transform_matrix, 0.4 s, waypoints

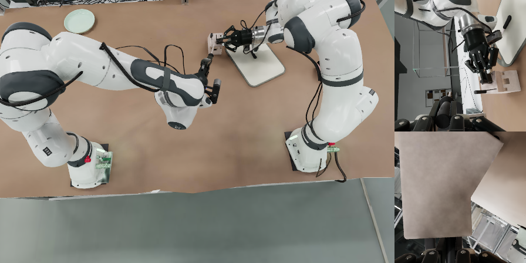R 541 -150 128, 1 99 -14, -83 -7 -55, 16. L 314 -73 277, 90 -42 -16, -15 6 -99, 16. Camera -286 18 1078, 33 -2 -94, -7 -100 0
right matrix: 0.550 -0.835 0.010 0.541 -0.126 -0.071 0.990 -0.150 -0.825 -0.546 -0.144 0.128; gripper: 0.016
left matrix: -0.421 -0.146 0.895 0.314 -0.907 0.064 -0.416 -0.073 0.003 -0.987 -0.159 0.277; gripper: 0.016

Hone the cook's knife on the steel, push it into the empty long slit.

right matrix: 0.551 -0.834 0.012 0.542 -0.128 -0.070 0.989 -0.151 -0.825 -0.547 -0.145 0.128; gripper: 0.044
left matrix: -0.420 -0.145 0.896 0.314 -0.907 0.064 -0.415 -0.073 0.003 -0.987 -0.159 0.278; gripper: 0.000
